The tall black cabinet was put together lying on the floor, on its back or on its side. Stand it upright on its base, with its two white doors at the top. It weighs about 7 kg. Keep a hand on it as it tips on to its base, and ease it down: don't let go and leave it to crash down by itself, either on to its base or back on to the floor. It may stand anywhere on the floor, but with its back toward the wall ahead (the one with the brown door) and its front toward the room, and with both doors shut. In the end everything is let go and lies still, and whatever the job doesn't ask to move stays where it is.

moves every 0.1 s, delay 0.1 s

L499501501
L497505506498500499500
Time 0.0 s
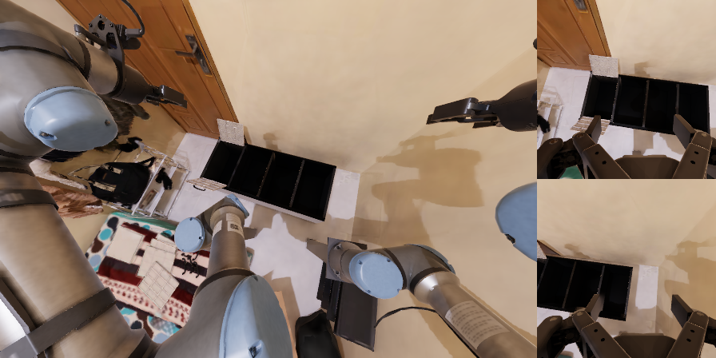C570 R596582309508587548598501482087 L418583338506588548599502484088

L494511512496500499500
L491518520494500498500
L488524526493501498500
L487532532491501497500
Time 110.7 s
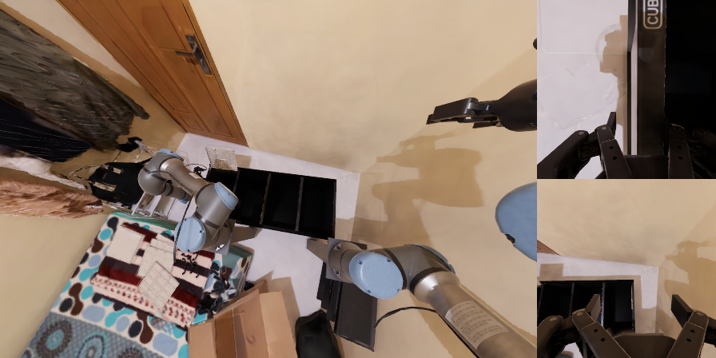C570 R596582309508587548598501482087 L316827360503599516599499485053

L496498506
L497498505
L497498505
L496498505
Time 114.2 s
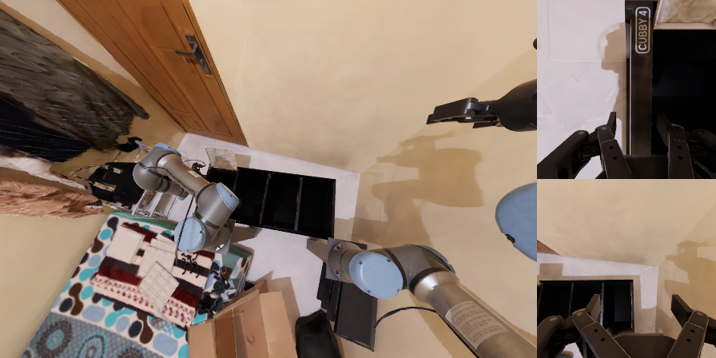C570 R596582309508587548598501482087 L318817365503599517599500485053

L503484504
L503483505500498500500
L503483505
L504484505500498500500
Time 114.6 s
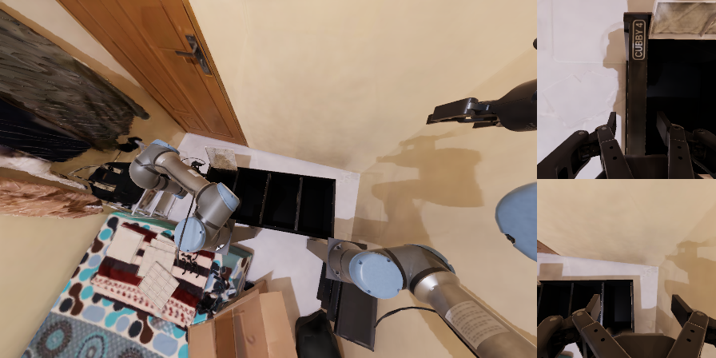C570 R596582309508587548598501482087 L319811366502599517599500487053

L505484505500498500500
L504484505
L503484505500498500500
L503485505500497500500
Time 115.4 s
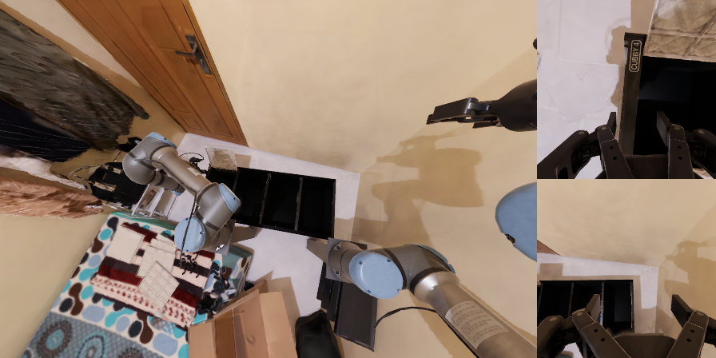C570 R596582309508587548598501482087 L322801370501599516600500496053

L505484507499495500500
L505485507499494500500
L503489505499496500500
L503489505500495500500
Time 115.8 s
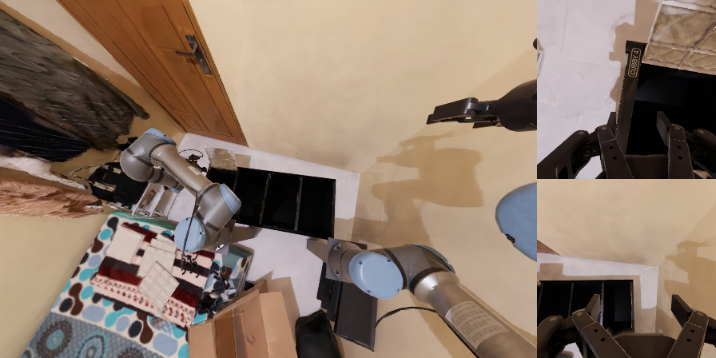C570 R596582309508587548598501482087 L323796372500599515600499502053

L503488506499494500500
L505485509499492500500
L504485509499492500500
L505485508499492500500
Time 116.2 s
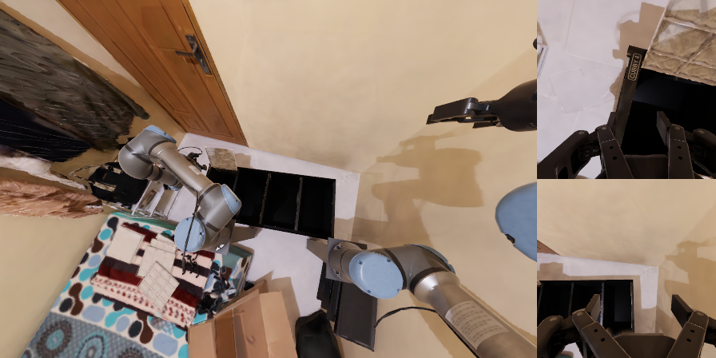C570 R596582309508587548598501482087 L324792374499599514599499510053

L503488507499493500500
L504488507499493500500
L504488508499492500500
L505486510499490500500
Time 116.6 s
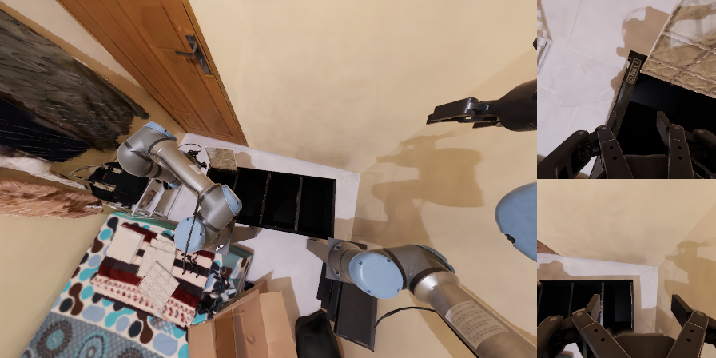C570 R596582309508587548598501482087 L326787377498599512598499521053

L505486510499490500500
L504488508499492500500
L504488508499492500500
L504488509499491500500
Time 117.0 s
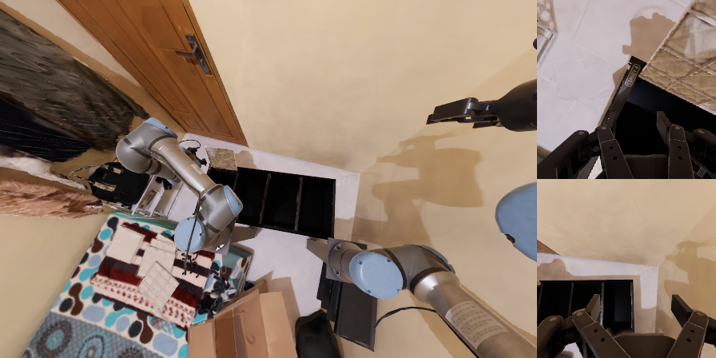C570 R596582309508587548598501482087 L327783379497599511595500532053

L505487511499489500500
L505487511499489500500
L503491508499492500500
L503490508499492500500
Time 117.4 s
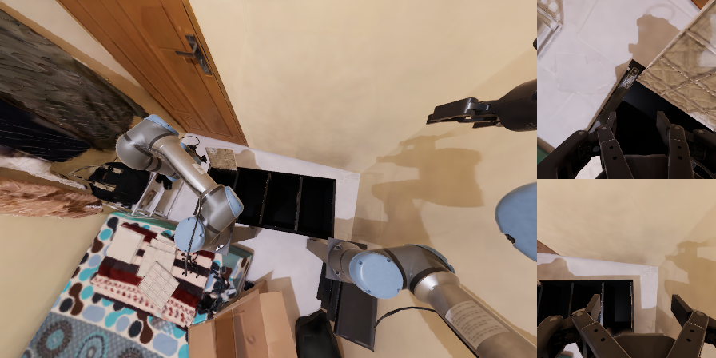C570 R596582309508587548598501482087 L329779383496600509590500544053

L503490509499491500500
L505487512499489500500
L504488512499489500500
L504488512499489499500
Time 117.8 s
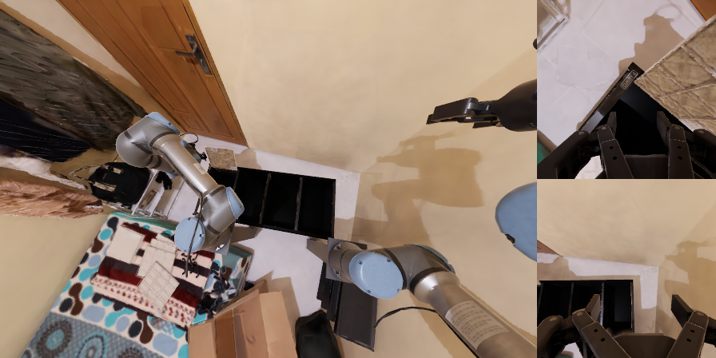C570 R596582309508587548598501482087 L331775386495600507584500554053

L504488513499488499500
L504488513498488500500
L504489512498489500500
L504490512499490500500
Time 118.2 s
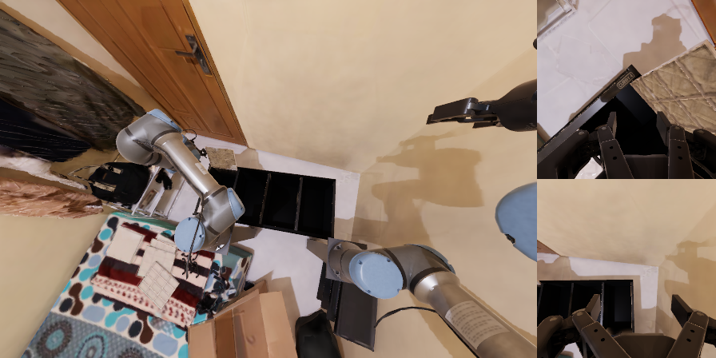C570 R596582309508587548598501482087 L332772390495600504575501566053

L504490513499489500500
L505489514499488500500
L504490512499489500500
L504491512499490500500
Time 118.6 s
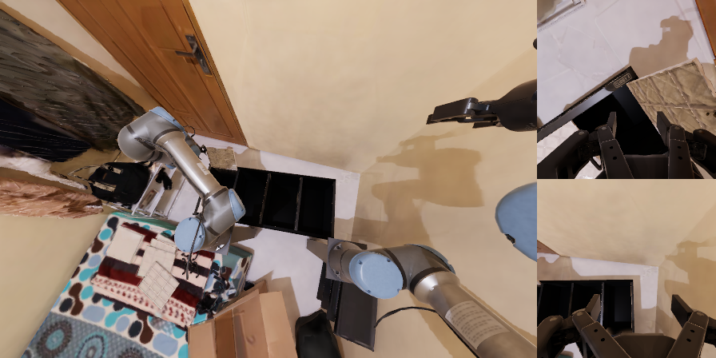C570 R596582309508587548598501482087 L334769394495600502566502575053

L504492514499489500500
L505491516498488500500
L504491514499489500500
L504492514499490500500
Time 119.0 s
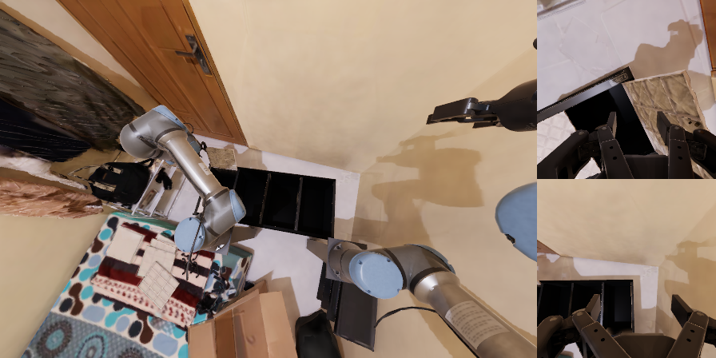C570 R596582309508587548598501482087 L335766398496600499555503583053

L504493514499490500500
L505493516499489500500
L505494515498489500500
L505496515499489499500
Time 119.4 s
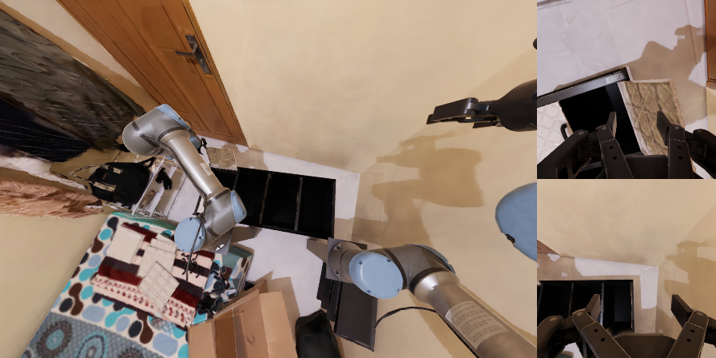C570 R596582309508587548598501482087 L337763404496600497542504591053

L505498515499490499500
L506499515499490500500
L506499515498491500500
L505499514498492500500
